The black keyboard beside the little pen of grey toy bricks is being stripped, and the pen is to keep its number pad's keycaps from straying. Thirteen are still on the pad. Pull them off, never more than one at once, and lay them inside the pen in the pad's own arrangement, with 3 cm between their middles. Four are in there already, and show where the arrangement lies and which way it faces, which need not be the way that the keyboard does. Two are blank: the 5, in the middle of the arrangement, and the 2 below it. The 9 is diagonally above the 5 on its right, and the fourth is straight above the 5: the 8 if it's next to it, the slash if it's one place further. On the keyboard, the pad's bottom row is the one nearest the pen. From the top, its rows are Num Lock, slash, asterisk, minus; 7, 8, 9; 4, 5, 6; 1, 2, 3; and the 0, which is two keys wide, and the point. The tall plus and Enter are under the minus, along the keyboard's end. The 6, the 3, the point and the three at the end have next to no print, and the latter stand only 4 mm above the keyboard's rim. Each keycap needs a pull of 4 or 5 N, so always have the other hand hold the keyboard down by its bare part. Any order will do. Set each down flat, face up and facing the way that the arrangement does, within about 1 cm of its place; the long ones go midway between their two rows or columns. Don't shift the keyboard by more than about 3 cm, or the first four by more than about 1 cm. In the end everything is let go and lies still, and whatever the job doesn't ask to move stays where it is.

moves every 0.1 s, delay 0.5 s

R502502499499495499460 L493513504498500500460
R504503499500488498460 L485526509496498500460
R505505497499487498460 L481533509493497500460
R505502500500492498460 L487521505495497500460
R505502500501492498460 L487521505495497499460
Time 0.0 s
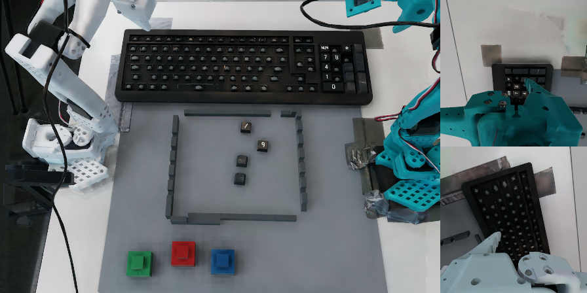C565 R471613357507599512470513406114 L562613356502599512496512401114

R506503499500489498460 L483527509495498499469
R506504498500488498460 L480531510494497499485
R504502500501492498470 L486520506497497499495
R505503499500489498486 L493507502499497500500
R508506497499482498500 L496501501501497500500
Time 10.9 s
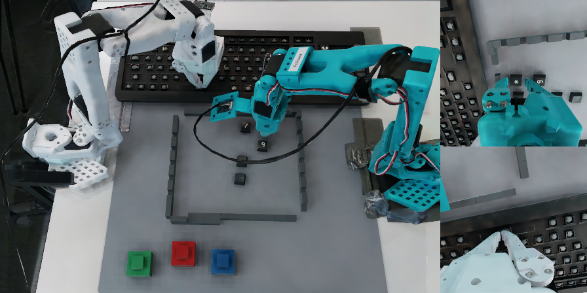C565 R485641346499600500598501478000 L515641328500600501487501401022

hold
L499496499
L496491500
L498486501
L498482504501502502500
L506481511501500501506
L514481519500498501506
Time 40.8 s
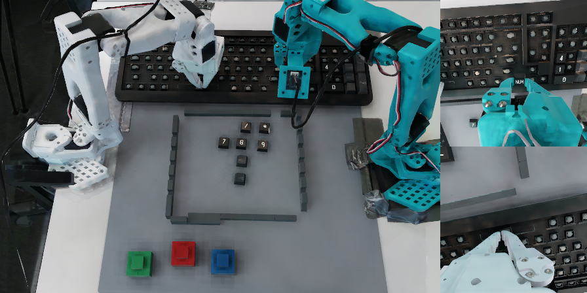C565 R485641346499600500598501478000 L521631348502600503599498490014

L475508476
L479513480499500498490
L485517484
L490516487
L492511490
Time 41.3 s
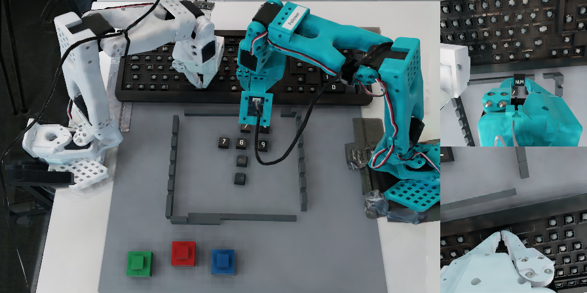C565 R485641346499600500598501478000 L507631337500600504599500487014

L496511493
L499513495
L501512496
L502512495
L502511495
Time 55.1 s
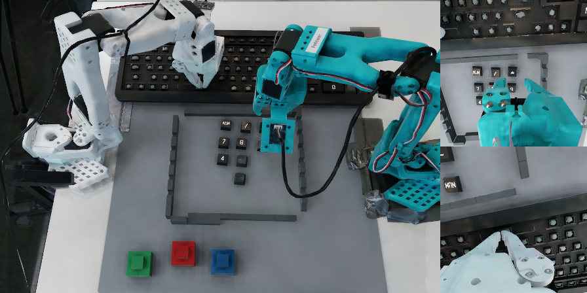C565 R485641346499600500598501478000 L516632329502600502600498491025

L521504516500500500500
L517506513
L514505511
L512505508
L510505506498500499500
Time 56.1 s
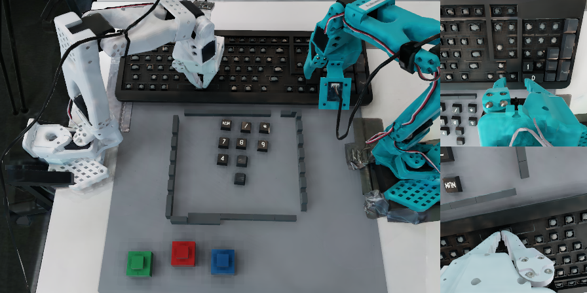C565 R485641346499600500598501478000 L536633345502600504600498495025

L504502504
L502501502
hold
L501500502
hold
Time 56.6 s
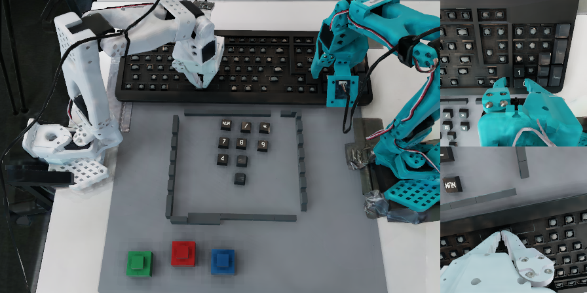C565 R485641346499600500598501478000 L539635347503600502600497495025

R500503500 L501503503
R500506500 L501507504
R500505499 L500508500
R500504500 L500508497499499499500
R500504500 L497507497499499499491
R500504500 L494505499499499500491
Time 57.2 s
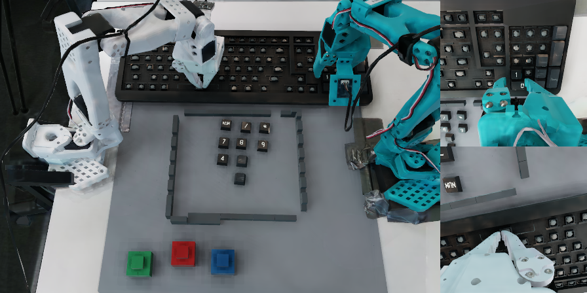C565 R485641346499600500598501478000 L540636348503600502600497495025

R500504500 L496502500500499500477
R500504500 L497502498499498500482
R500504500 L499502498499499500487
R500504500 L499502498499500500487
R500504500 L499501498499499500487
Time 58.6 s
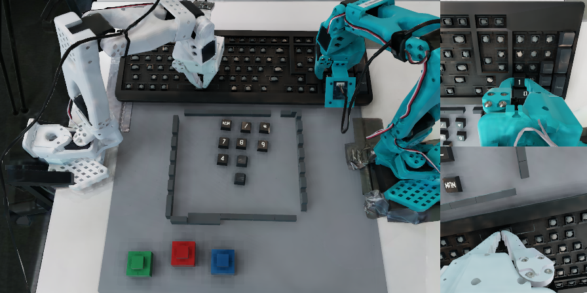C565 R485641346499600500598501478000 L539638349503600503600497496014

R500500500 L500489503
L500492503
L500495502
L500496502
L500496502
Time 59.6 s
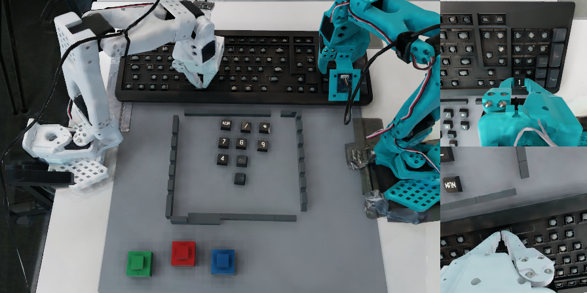C565 R485641346499600500598501478000 L539634348504600501600496496014

hold
hold
hold
L489499490500501500490
L479498479
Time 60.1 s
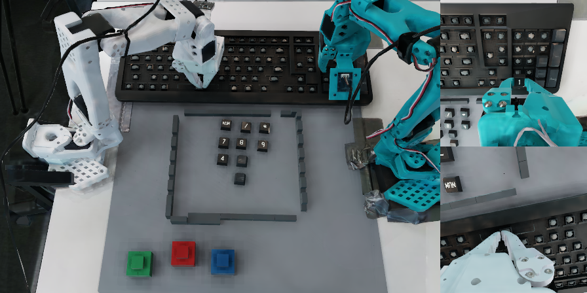C565 R485641346499600500598501478000 L539633348503600502600497496014

L485498483
L486501482499499500490
L479501476500501500490
L478501476
L479501477500500500490
L477501474
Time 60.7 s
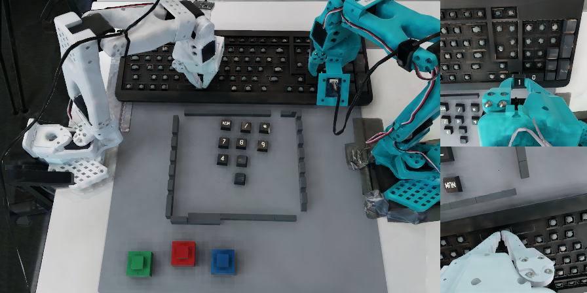C565 R485641346499600500598501478000 L534631345502600503600498494014

L479501477
L477500478500499500490
L476502475
L479502477499500499490
L480502477
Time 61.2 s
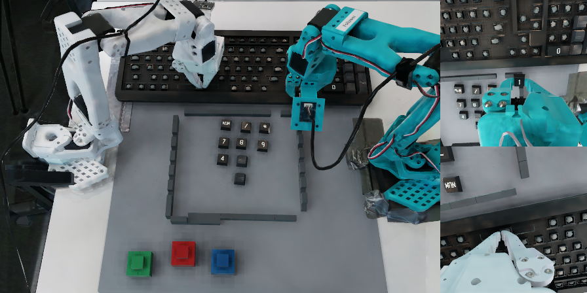C565 R485641346499600500598501478000 L524631334501600503600499491014

L477502475500500499490
L479502477
L480504477500500499490
L477507475
L480507477500500499490
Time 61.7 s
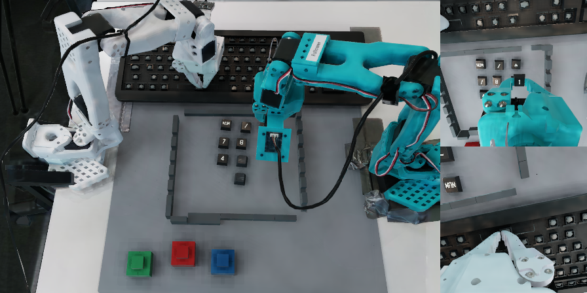C565 R485641346499600500598501478000 L512631323500600503599500489014

L485511482
L489515486
L492515488500501498490
L493511491
L497511494
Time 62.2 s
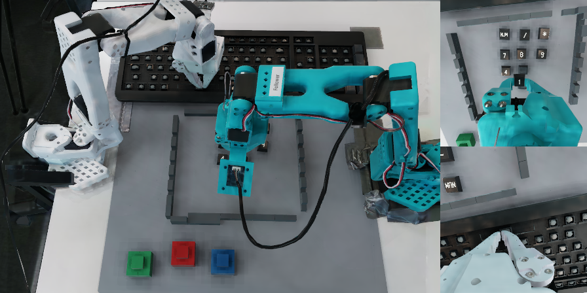C565 R485641346499600500598501478000 L500632312500600503599501487014

L501511497
L502510498
L503511498
L503511497500499498490
L503508497
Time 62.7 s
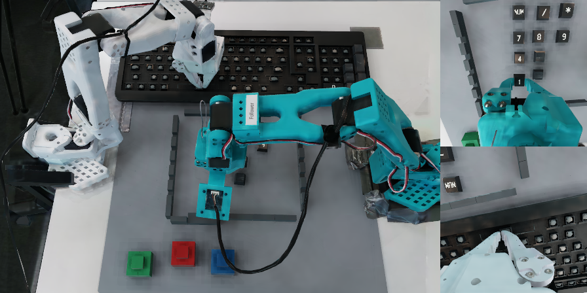C565 R485641346499600500598501478000 L494637307500600502599501486014

L503504499500500499514
L503501500500500500507
L502501500
hold
hold
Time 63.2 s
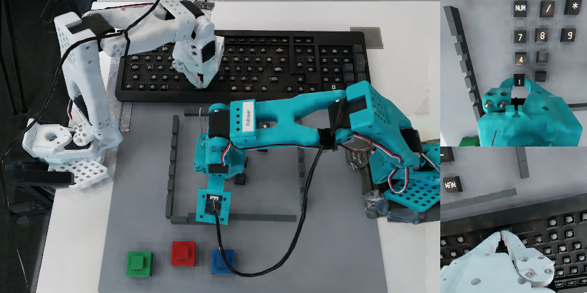C565 R485641346499600500598501478000 L494640306499600502599501486014

hold
L501497500
L502493501
L500487501
L500484500
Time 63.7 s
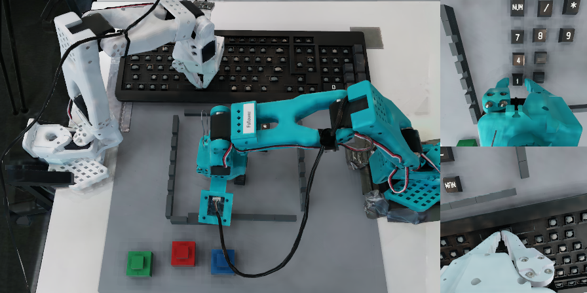C565 R485641346499600500598501478000 L494641306500600502599500486021

L507481507500500500506
L515481514500499500506
L523489521
L527496525500500499500
L525498524
L524498524500500500500
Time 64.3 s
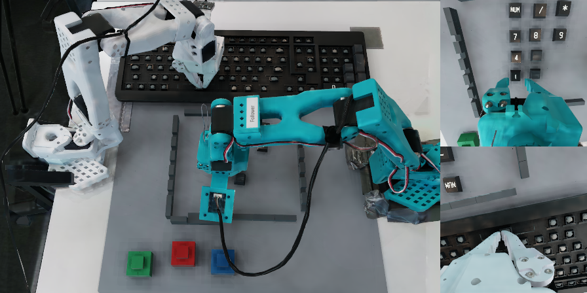C565 R485641346499600500598501478000 L495636306500600502599500486022

L526499525
L525500523500500500500
L525500522
L527500524
L525500523500500500500
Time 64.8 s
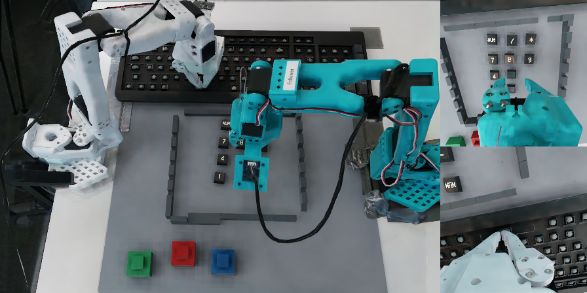C565 R485641346499600500598501478000 L507632316502600502599498489026

L525500523
L527500524
L526501522500501500500
L526500522
L527500524500501499500
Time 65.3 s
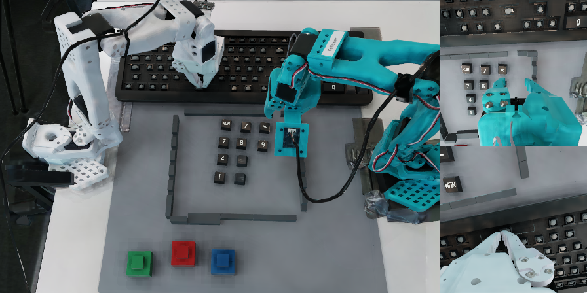C565 R485641346499600500598501478000 L520632327502600502600498492026

L526500522
L526501522499501499500
L526501524
L525502522
L515501512
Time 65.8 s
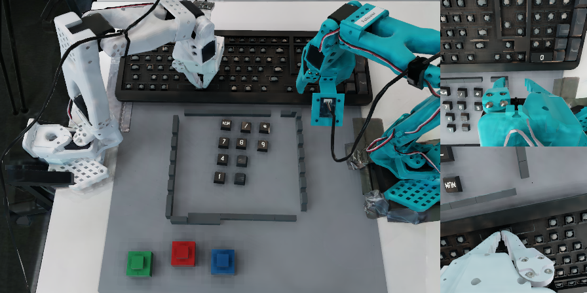C565 R485641346499600500598501478000 L533631339502600503600498494026

L512503509499500500500
L513504512
L514504511
L511504509
L509503508
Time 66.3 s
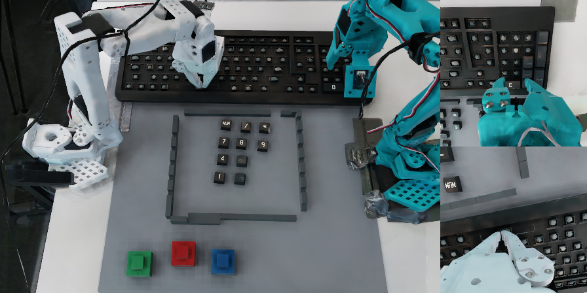C565 R485641346499600500598501478000 L545632349503600503600497494026

L508502507
L507502506
L507502505500500500500
L507502506
L507502506
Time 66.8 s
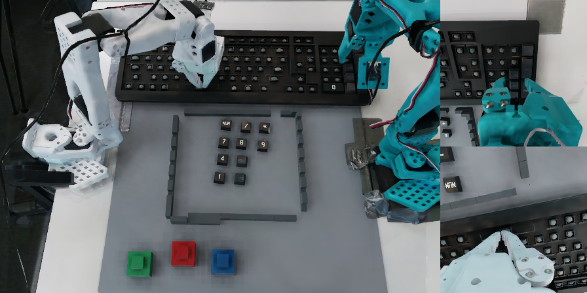C565 R485641346499600500598501478000 L551633353503600502600497496026

L505502504
L503501502
L501501501
L502501501
L502500501
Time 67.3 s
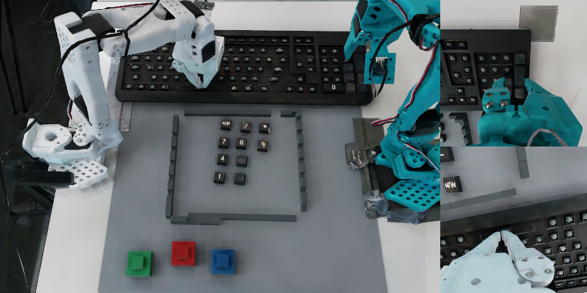C565 R485641346499600500598501478000 L554634356504600502600497496026

hold
hold
hold
R500503500 L501504501
R500506500 L502507502500501500500
R500505500 L500509500498501500500
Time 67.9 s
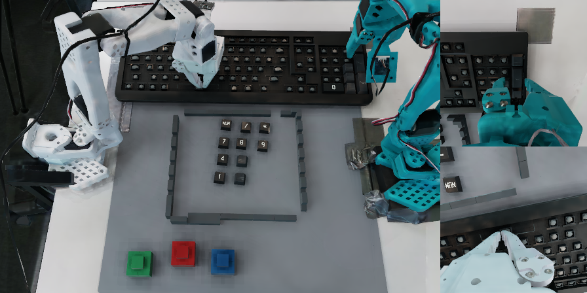C565 R485641346499600500598501478000 L554634357504600502600497496026

R500504500 L498509497497499500500
R500504500 L496506498499499500490
R500504500 L494504499500499500490
R500504500 L496503498500499500477
R500504500 L496502497499499500482
R500504500 L498502497499500500486
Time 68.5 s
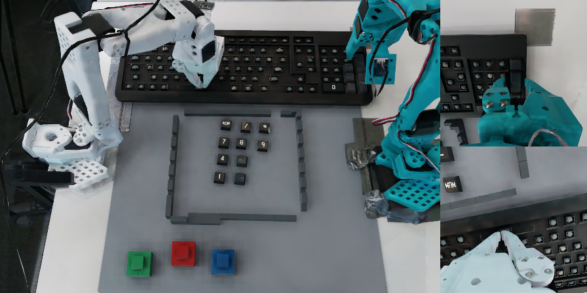C565 R485641346499600500598501478000 L555637357504600501600496495026

R500504500 L499501498499500500486
R500505500 L499501497499500500486
R500505500 L499501498
R500504500 L499501498
R500504500 L500496498
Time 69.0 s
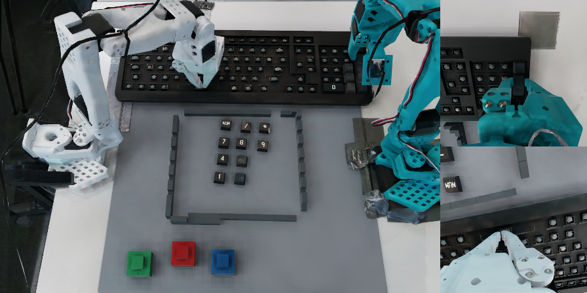C565 R485641346499600500598501478000 L554638358503600503600497497015

R500504500 L501491499499501500490
R500504500 L502491500
R500503500 L501490500
R500502500 L501489500
R500502500 L500490502
R500501500 L500489503
R500500500 L500489504503500500490
L500491504503500500490
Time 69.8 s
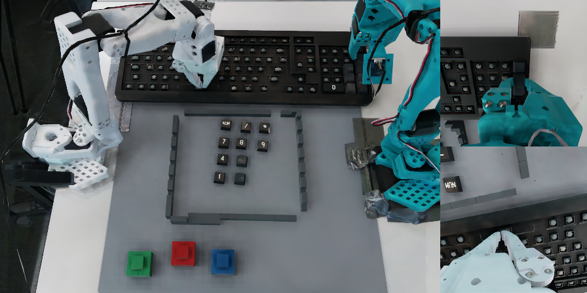C565 R485641346500600500598501478000 L554636357504600501600496496015

L500494504
L500496503
L500496503
L500496503
L500497503
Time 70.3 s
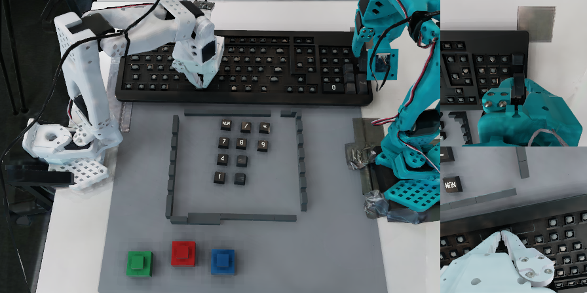C565 R485641346500600500598501478000 L554633356504600499600496496015

L501498502
L500498502
hold
hold
hold
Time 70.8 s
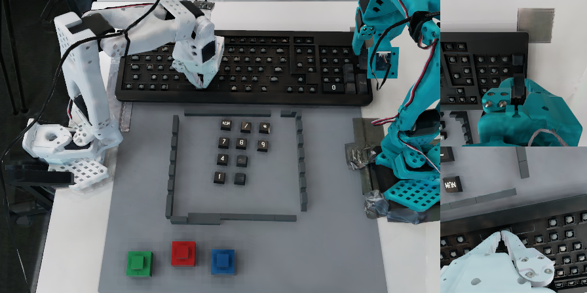C565 R485641346500600500598501478000 L554632357504600500600496496015

hold
L491500488500501500490
L481500477
L475502471499500500490
L475502471500500500490
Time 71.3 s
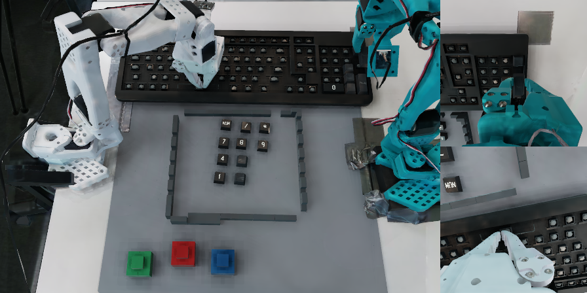C565 R485641346500600500598501478000 L554632357504600501600496496015

L478502474
L478502474500500500490
L476503473
L478503474500499500490
L479502473500499501490
L477502472500500501490
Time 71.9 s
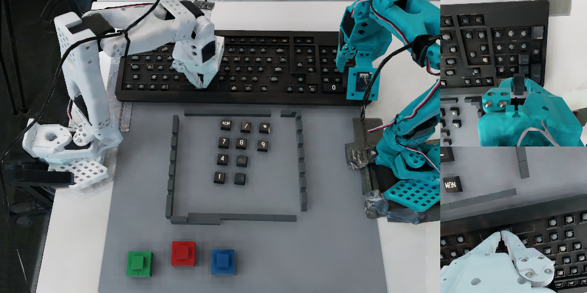C565 R485641346500600500598501478000 L545631346503600501600497492015

L479503473
L479503473
L478503472500499500490
L479502473
L483508479500499500490
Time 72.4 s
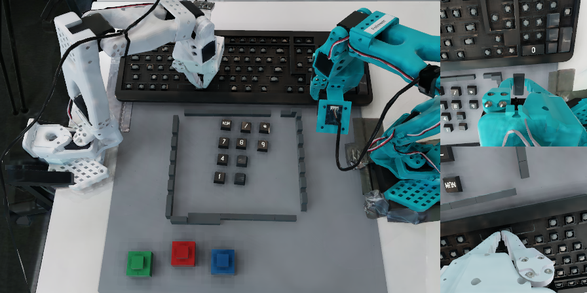C565 R485641346500600500598501478000 L533632333503600502599497488015

L488513485
L492513488500500499490
L494510489
L497510493
L499510497
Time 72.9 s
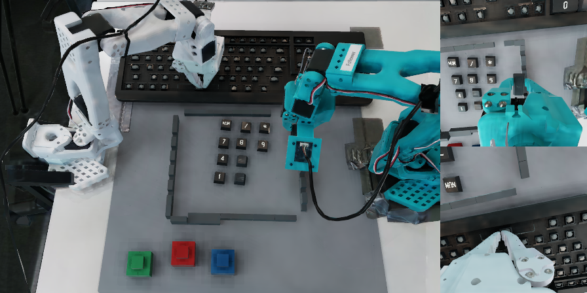C565 R485641346500600500598501478000 L522633321501600502599499487015

L501509497
L503510497
L503510497499499498490
L503507497499499497490
L503503499500500498514
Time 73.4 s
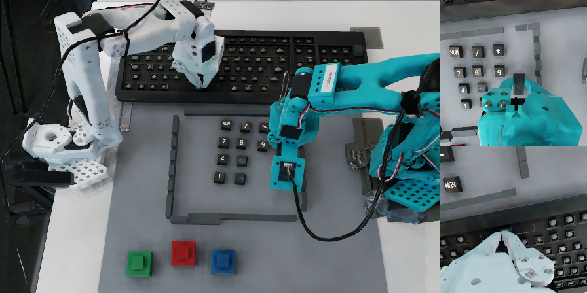C565 R485641346500600500598501478000 L518638317500600502599500486015

L503500501500501500507
L503500500
L503501499
L502501500
L502502500
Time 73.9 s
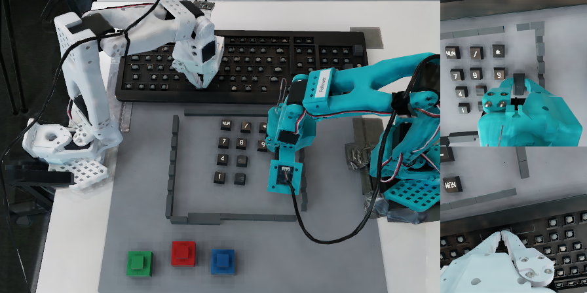C565 R485641346500600500598501478000 L518641316501600502599500486015

L502502499
L502501499
hold
hold
hold
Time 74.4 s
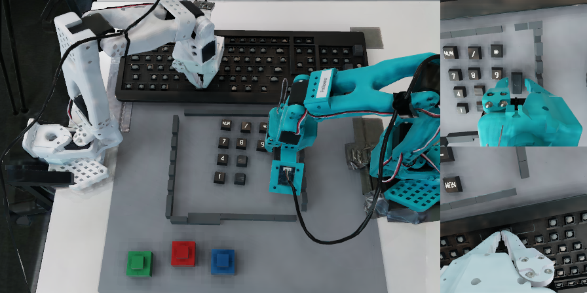C565 R485641346500600500598501478000 L519641316501600502599499486022

L499496499
L499492498500499500500
L499487499
L497483501
L503482510501509502505
L511482518501517501505
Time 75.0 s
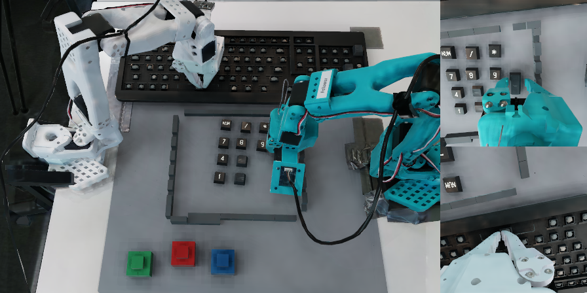C565 R485641346500600500598501478000 L519641316502600502599499486022

L518489525500518500500
L520495529500516500500
L522497529500515500500
L523499528500515499500
L523500528500515499500
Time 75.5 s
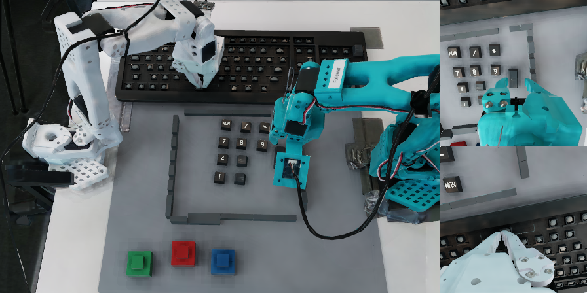C565 R485641346500600500598501478000 L521634318502600502598498480024

L523500528499514499500
L520500525500517499500
L517500523500520500500
L517500522500521500500
L517500522500521500500
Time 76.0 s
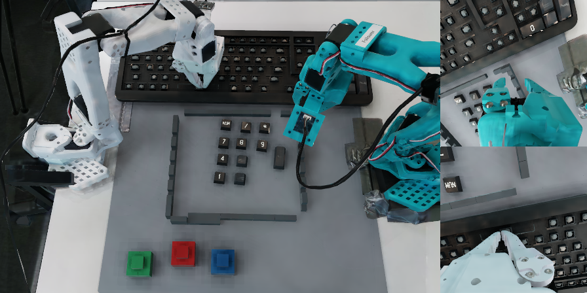C565 R485641346500600500598501478000 L531631332501600503588500453026

L517500522500521500500
L517501522499521500500
L517501521499521500500
L518501521499521500500
L516503518499521500500
